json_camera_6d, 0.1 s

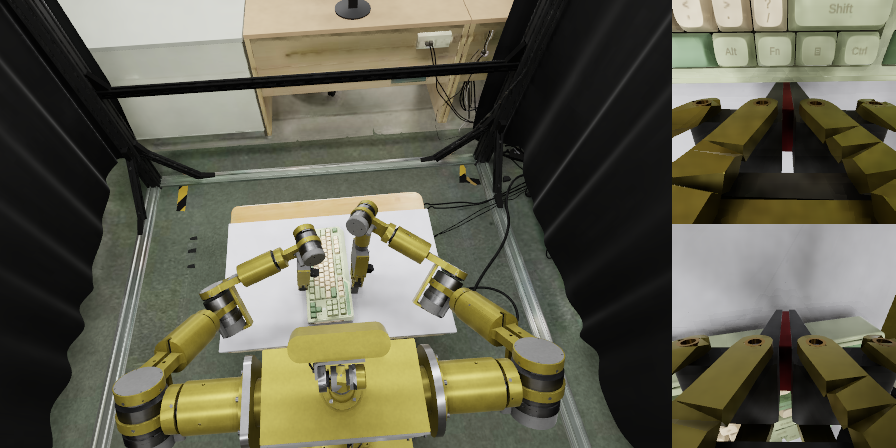R 65 229 1339, -8 78 62, 9 63 -78, 0. L -119 225 1356, -9 58 81, 8 82 -57, 0. Camera 1312, -2 -51 -86
{"right": {"position": [0.065, 0.229, 1.339], "rotation": [0.993, 0.004, 0.116, 0.088, 0.625, -0.776], "gripper": 0.000}, "left": {"position": [-0.119, 0.225, 1.356], "rotation": [0.993, -0.014, 0.116, 0.078, 0.816, -0.573], "gripper": 0.000}}

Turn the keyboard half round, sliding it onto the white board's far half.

{"right": {"position": [0.048, 0.235, 1.336], "rotation": [0.990, 0.135, 0.045, -0.049, 0.617, -0.786], "gripper": 0.000}, "left": {"position": [-0.129, 0.205, 1.366], "rotation": [0.992, 0.118, 0.038, -0.077, 0.827, -0.556], "gripper": 0.000}}
